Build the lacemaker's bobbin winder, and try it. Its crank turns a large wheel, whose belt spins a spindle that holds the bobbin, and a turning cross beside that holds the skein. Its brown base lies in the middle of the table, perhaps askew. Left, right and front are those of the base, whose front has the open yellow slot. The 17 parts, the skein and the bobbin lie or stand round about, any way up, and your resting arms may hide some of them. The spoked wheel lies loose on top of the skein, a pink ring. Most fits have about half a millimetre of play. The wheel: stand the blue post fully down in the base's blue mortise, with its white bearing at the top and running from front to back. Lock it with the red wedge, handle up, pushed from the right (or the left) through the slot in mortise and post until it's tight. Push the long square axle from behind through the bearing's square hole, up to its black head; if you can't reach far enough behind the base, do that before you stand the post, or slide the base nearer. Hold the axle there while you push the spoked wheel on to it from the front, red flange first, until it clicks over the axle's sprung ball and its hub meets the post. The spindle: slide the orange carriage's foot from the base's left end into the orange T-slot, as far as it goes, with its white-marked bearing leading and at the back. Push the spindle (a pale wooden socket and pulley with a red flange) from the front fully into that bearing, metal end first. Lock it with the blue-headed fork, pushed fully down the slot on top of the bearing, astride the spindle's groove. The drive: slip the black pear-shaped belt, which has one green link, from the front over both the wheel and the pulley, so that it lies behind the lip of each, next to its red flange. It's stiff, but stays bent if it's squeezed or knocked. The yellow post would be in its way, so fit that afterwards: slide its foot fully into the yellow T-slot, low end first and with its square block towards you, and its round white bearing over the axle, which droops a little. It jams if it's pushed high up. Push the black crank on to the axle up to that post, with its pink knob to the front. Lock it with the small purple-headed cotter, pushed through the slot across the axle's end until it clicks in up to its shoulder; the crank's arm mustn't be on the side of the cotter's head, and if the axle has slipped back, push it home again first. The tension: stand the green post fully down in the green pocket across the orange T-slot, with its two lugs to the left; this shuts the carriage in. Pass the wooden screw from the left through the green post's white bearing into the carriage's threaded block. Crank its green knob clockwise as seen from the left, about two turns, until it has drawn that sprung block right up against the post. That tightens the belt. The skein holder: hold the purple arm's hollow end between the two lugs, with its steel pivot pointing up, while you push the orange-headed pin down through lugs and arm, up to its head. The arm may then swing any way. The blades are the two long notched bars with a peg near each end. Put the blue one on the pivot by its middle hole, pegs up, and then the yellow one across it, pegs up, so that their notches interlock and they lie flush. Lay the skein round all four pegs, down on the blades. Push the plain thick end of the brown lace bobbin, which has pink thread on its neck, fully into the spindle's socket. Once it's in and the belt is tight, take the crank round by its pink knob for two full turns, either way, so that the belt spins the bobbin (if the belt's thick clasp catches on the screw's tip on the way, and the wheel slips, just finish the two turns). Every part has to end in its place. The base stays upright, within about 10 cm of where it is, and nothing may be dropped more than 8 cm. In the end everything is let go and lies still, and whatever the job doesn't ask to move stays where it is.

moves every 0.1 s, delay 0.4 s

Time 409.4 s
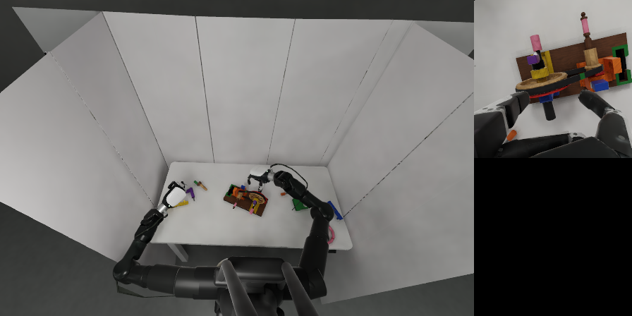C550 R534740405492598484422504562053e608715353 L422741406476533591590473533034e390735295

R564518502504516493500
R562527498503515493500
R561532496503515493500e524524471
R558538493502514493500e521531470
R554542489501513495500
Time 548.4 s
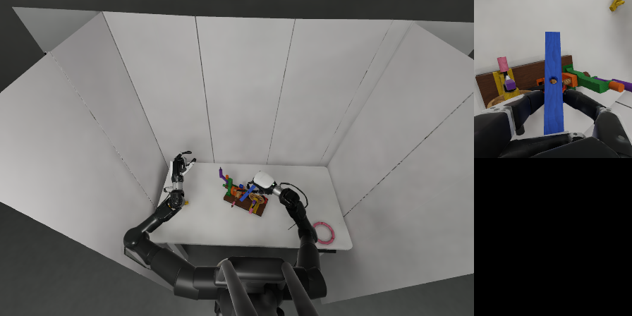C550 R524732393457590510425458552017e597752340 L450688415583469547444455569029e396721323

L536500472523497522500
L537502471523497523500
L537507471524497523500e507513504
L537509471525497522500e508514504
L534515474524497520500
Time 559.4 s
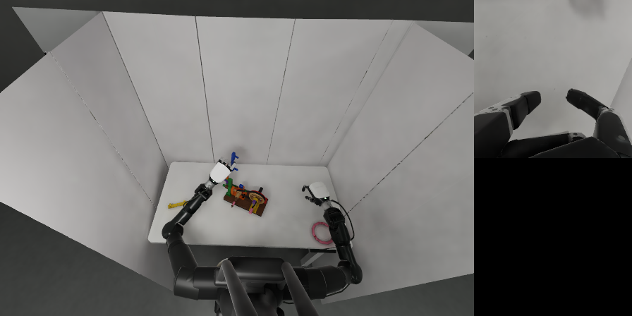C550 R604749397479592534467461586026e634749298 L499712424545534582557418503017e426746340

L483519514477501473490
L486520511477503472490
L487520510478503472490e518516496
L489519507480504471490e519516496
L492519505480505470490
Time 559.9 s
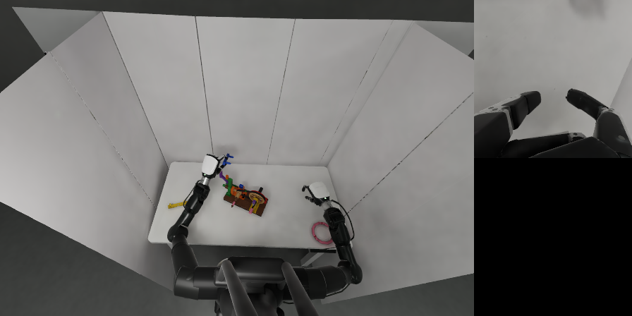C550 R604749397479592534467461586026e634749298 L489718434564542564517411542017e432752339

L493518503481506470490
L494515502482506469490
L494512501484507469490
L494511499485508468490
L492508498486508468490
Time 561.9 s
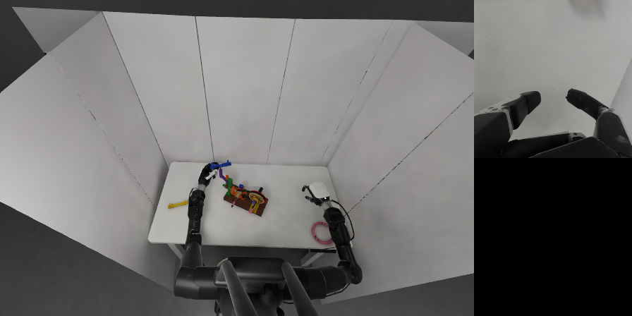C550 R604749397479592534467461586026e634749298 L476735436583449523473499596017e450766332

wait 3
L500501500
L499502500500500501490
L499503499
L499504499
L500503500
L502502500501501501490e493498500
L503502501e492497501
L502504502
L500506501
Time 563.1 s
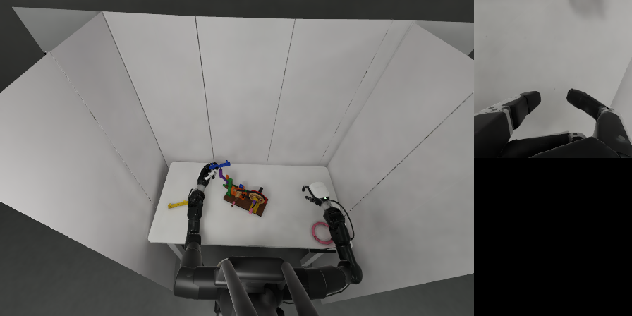C550 R604749397479592534467461586026e634749298 L475736436583450524472499596017e449766332

L500506500499500501490
L500506500
L501504500
L500505500
L500505500
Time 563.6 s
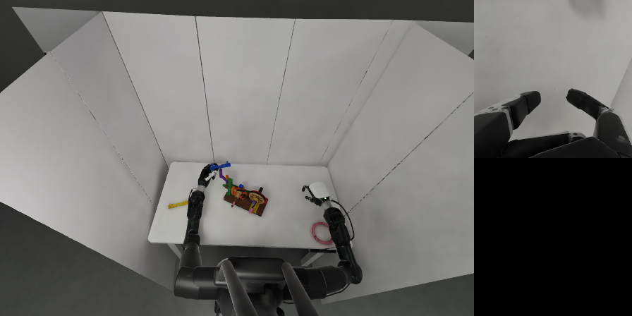C550 R604749397479592534467461586026e634749298 L476738436584450523473498596017e447765332

L500504500
L500502500
hold
hold
L500502500
L500503500499499500490
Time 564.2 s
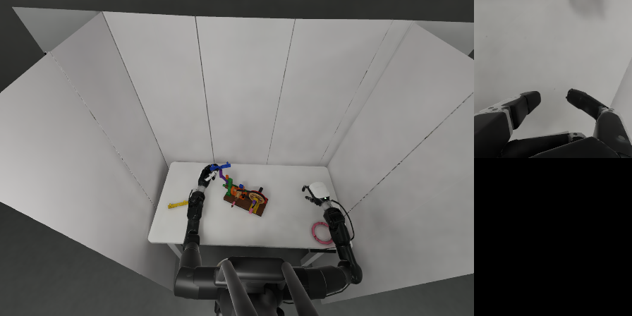C550 R604749397479592534467461586026e634749298 L476739436584450523473499596017e447765332

L499506500
L500508500
L500507500
L501508500
L501509500
L501510500
L501508500
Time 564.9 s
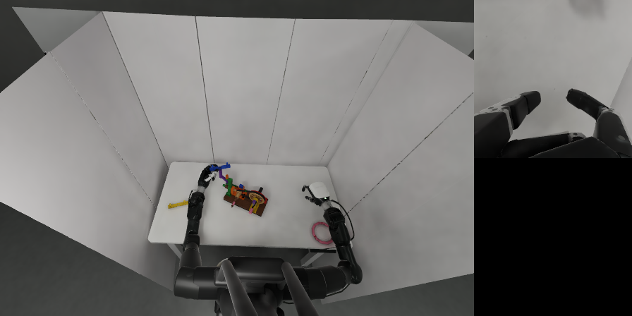C550 R604749397479592534467461586026e634749298 L475741436584451524472499596017e447766331

L501505500
L501504501501500500490
L501503501
L501502501
hold
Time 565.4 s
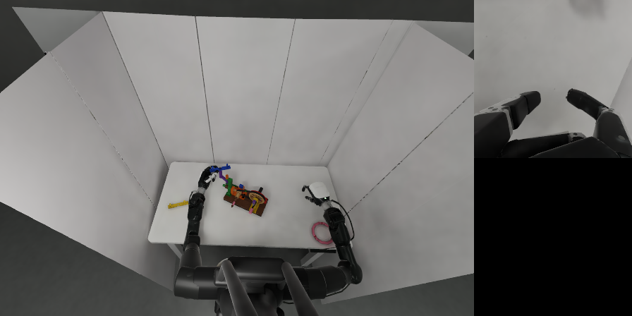C550 R604749397479592534467461586026e634749298 L475744436584451524472500596017e447766331

hold
L500500501500500500519
L499500500500500500519
L499501500500500500511
L500499499500500500505
L500498499
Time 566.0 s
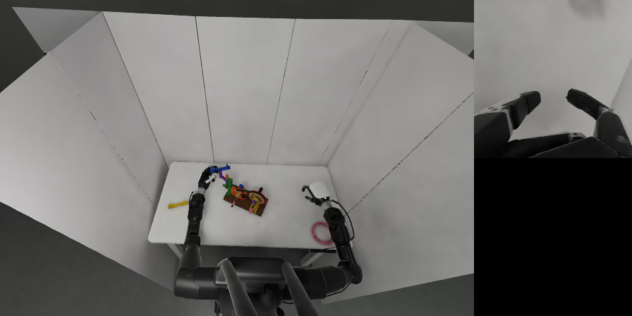C550 R604749397479592534467461586026e634749298 L475744436584450523472498596017e448766331

L500497499
L500497499
L500498499
hold
hold
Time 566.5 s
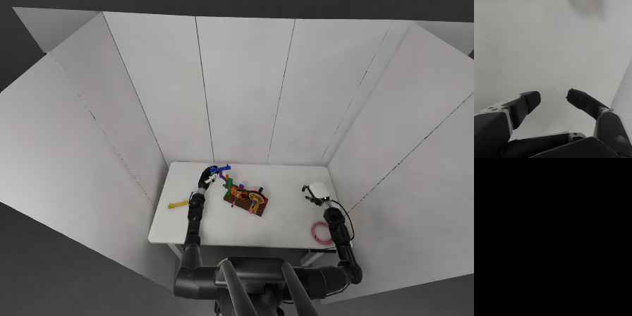C550 R604749397479592534467461586026e634749298 L475745437584451524472499596025e448766331

hold
hold
L498504500
L495507499
L490514498
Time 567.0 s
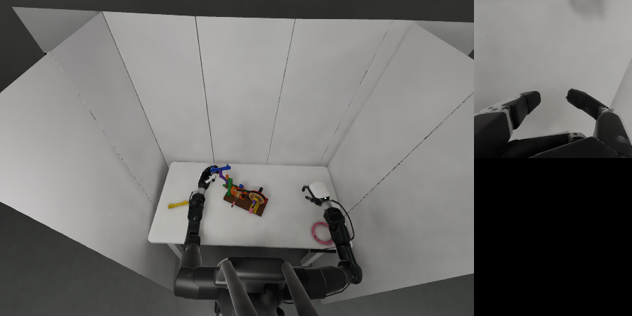C550 R604749397479592534467461586027e634749298 L475745436584451524472499596025e448766331

L485520497
L476526492497500507500
L469527488495500512500
L456527480493499522505
L448526473491499529505
L442523468490499533505
L439523467489499535500
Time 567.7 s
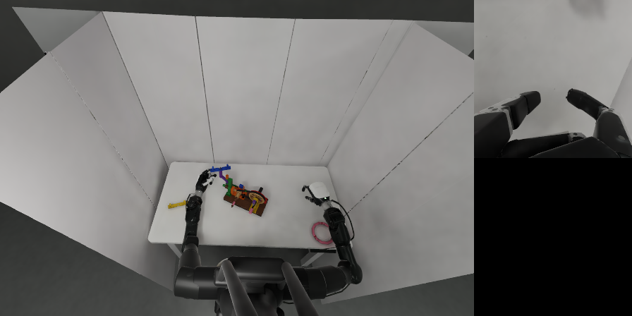C550 R604749397479592534467461586027e634749298 L469752435586455524473499596025e443766329

L439523466489500536500
L440522466489500536500
L441522466489500535500
L443521466489500535500
L443521466488500535500e461460475
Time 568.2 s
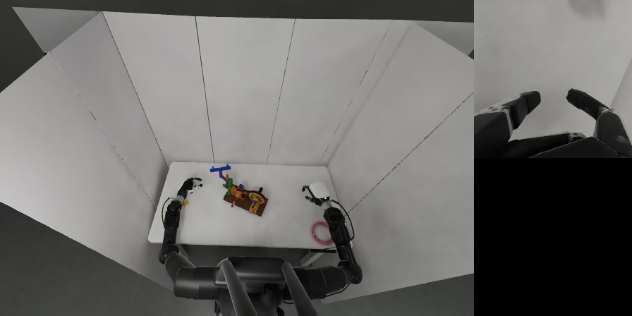C550 R604749397479592534467461586027e634749298 L446765423596505527473499596027e420761317

L444521466488500534500e466460478
L447522469489500532500
L453522472491500528500
L471524481494500518500
L485527488496500510500
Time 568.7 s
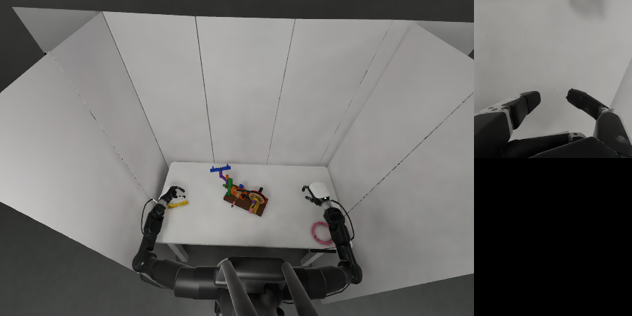C550 R604749397479592534467461586027e634749298 L419777409575563521474499596027e400747306

L495522494497500504500
L501517497
L502509500
L501504500
hold
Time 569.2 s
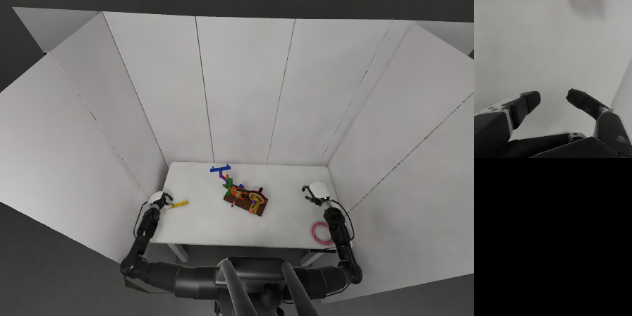C550 R604749397479592534467461586027e634749298 L402787400548586514473499596028e394739301

hold
L501504500
L502507501501501501500
L503510500
L503511499
L502510499
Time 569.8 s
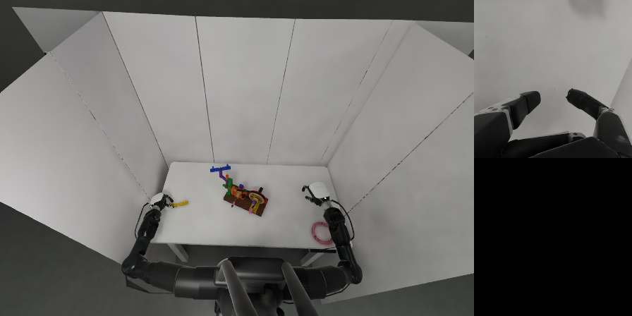C550 R604749397479592534467461586027e634749298 L402790400548587513473500596028e394740301

L502509500
L502508500
L502508500
L501505500
L501503500
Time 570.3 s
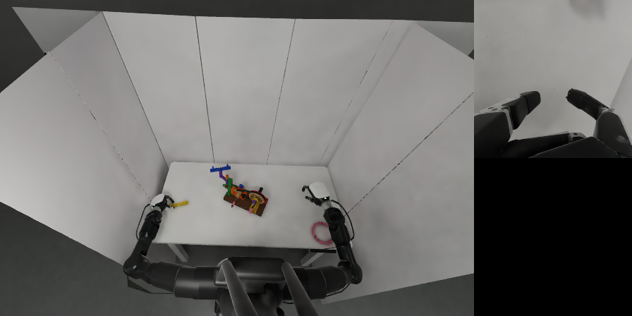C550 R604749397479592534467461586027e634749298 L403794400547587514474499597028e395742301

hold
hold
L501502500500501500495
L501503500500501500495
L500503500500500500491
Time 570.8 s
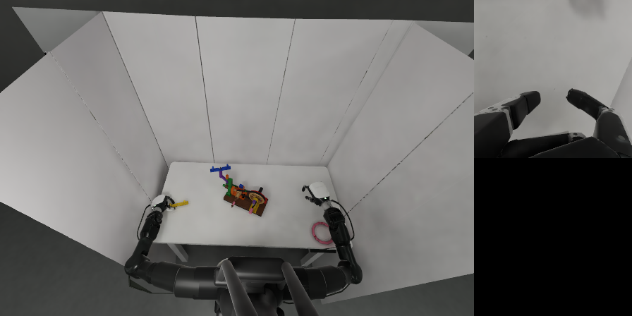C550 R604749397479592534467461586027e634749298 L403796400548587514474499597028e396743302

L501502500500500500492
L501502500500500500480
L500501500500500500482
L500501500499500500487
L500501500499500500487
L500501500500500500487
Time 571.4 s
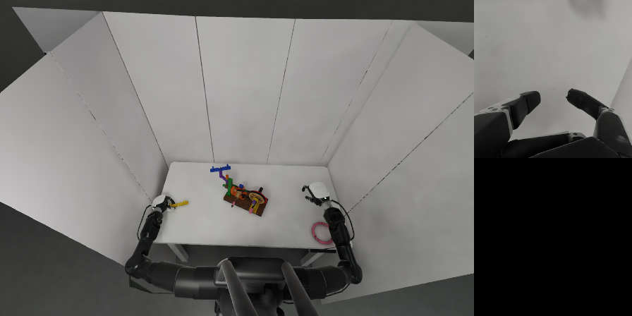C550 R604749397479592534467461586027e634749298 L403796400548587514474499597018e396744302

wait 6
L500495500
L501490501
L501480501
L501472501
L510464503503504500490
L518460504506507500490
L535461504508512499490
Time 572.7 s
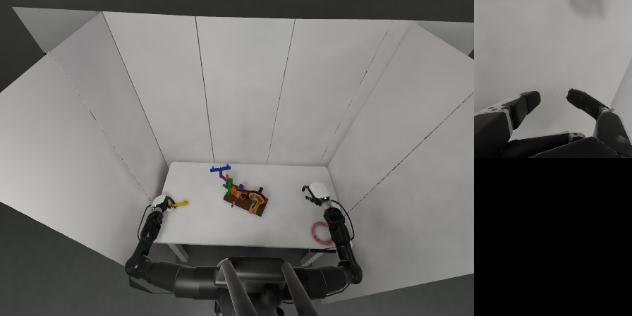C550 R604749397479592534467461586027e634749298 L404796400548587513474500597017e396743302

L547463504509515499490
L557466502509518499490
L562467502510519499490
L563466503511519498490
L563467503510519498490
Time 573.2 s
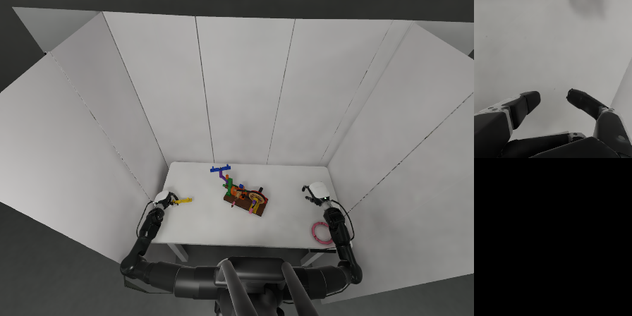C550 R604749397479592534467461586027e634749298 L414783400550586512485495599017e394739301

L563467504510519498490
L564465504511520498490
L564464504511520498490
L564464504511519498490
L564464504511519498490
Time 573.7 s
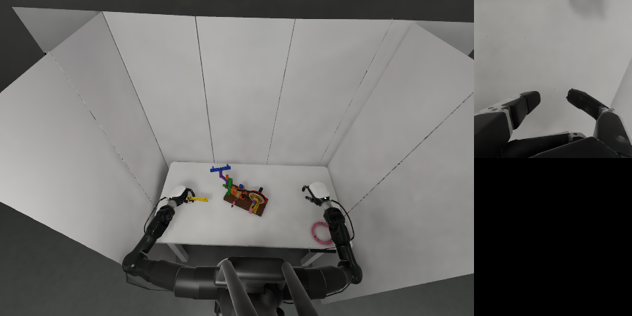C550 R604749397479592534467461586027e634749298 L442769399555583508514481597017e395739305

L565464504511520498490
L565464504511520498490
L565463505511519498490
L564463505511519498490
L564463504511519497490
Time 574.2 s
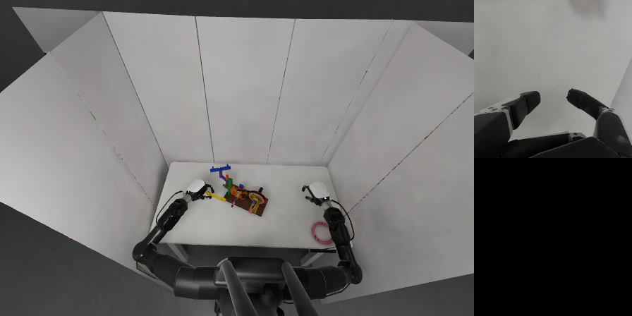C550 R604749397479592534467461586027e634749298 L472756399559581502543466584017e402741317

L561464503511518497490e536497540
L557467503510517498490
L543474502507512498490
L528480502505508499490
L513488501503504499490
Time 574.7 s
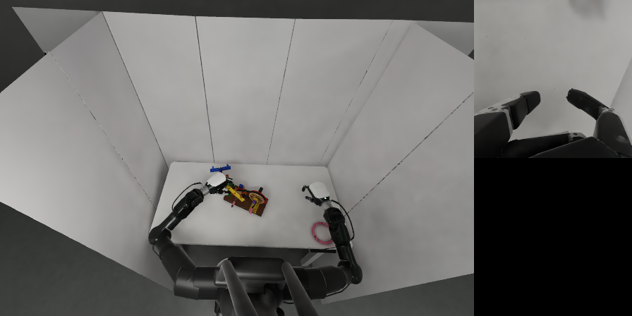C550 R604749397479592534467461586027e634749298 L501743399561579496565453560017e414741334

L504492501
L500495500
L500495500
L500495500
L499496500
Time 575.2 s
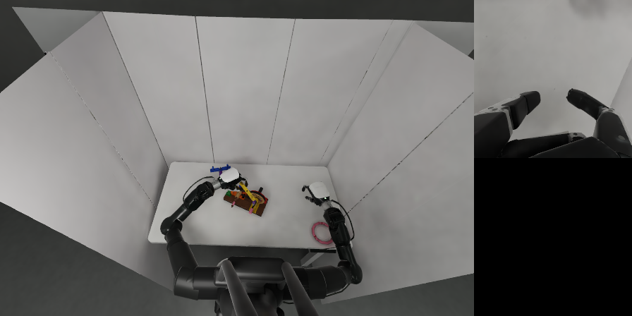C550 R604749397479592534467461586027e634749298 L516735399562578493572447546017e425740343

L499497500
L499498500
L499498500
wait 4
R495500498503498498505
R490499496505495496505
R480498491511490491500
R474498489517487487500
R466499485520483485500
R463501482521481484500e506497484
R463500482522481484500e509492487
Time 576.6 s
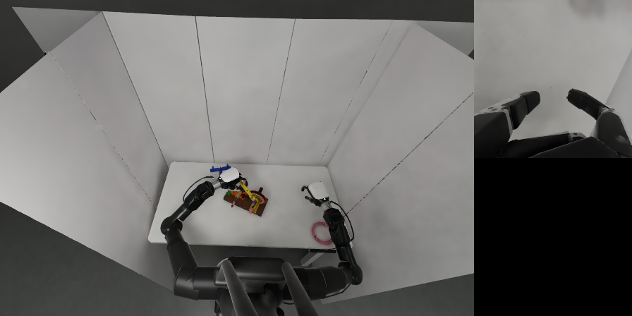C550 R603747397483590539462457582028e634749297 L516735399562578493572447545017e425739344

R464502481521481482500
R465501482521481482500
R464498483522481483500e507490502
R464497484522481484500e509485507
R464497484522481483500
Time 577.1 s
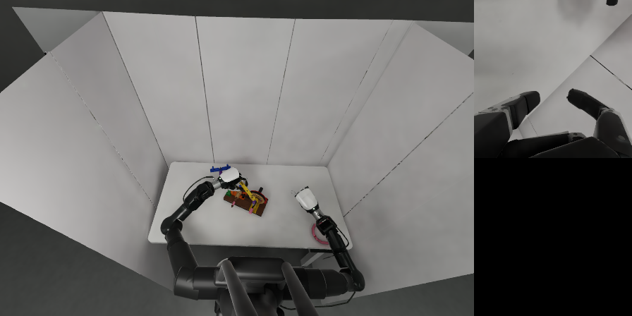C550 R587744392494572569428449547028e635750291 L516735399562578493572447545017e425739344

R464495486523482483500
R464493487523482483500e504486521
R465491487523482484500e506481525
R466492486524481482500
R466492487524481482500
